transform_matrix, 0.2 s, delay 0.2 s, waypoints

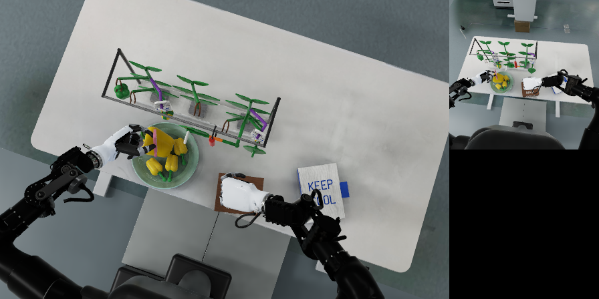R 357 -25 132, 1 1 -100, -24 97 1, 45, tips -27 111 188, -31 178 207, -38 125 157, -59 130 148, -79 136 140. L 408 245 163, 37 -93 -8, 68 32 -66, 32, tips 9 112 197, 12 179 203, 23 127 151, 45 133 146, 66 138 140. Camera 279 -9 1560, 12 5 -99, 35 -94 0
right matrix: -0.970 -0.244 0.012 0.357 -0.244 0.970 0.013 -0.025 -0.015 0.010 -1.000 0.132; gripper: 0.045; thumb: -0.027 0.111 0.188; index: -0.031 0.178 0.207; middle: -0.038 0.125 0.157; ring: -0.059 0.130 0.148; little: -0.079 0.136 0.140
left matrix: -0.636 0.679 0.366 0.408 -0.188 0.324 -0.927 0.245 -0.748 -0.659 -0.079 0.163; gripper: 0.032; thumb: 0.009 0.112 0.197; index: 0.012 0.179 0.203; middle: 0.023 0.127 0.151; ring: 0.045 0.133 0.146; little: 0.066 0.138 0.140

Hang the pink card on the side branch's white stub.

right matrix: -0.970 -0.244 0.004 0.357 -0.244 0.970 0.002 -0.025 -0.004 0.001 -1.000 0.131; gripper: 0.051; thumb: -0.027 0.112 0.188; index: -0.031 0.177 0.207
left matrix: -0.638 0.492 0.592 0.420 -0.630 0.109 -0.769 0.212 -0.443 -0.863 0.240 0.178; gripper: 0.018; thumb: 0.009 0.111 0.197; index: 0.011 0.180 0.203
